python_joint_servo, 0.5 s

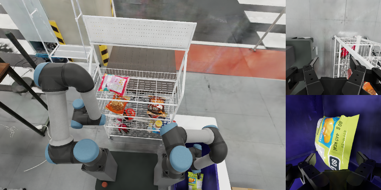R joints -253 30 71 186 -143 207, 39 -598 299, -82 -6 -57, 57 -5 -82, 85. L joints -175 -48 146 -195 -92 -88, 347 406 763, 12 -2 -99, 99 5 12, 64. Camera -196 -40 1943, 57 2 -82, 8 -100 3
right.servo_j([-4.412, 0.521, 1.239, 3.253, -2.499, 3.605])
right.gripper.move(0.085)
left.servo_j([-3.053, -0.838, 2.549, -3.402, -1.607, -1.538])
left.gripper.move(0.064)

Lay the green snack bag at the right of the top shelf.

right.servo_j([-4.461, 0.437, 1.367, 3.187, -2.462, 3.514])
left.gripper.move(0.063)
